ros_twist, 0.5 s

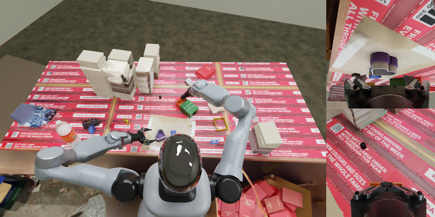R 706 -59 78, 37 34 -86, 69 -73 1, 0. L 391 137 66, 39 -77 -51, 89 45 0, 85. Camera -154 36 1192, 56 3 -83, 3 -100 -2

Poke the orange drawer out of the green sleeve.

right_twist: {linear: {x: 0.000, y: 0.000, z: -0.002}, angular: {x: 0.00, y: 0.00, z: 0.00}}
right_gripper: {position: 0.000}
left_twist: {linear: {x: 0.000, y: 0.000, z: 0.000}, angular: {x: 0.00, y: 0.00, z: 0.00}}
left_gripper: {position: 0.085}
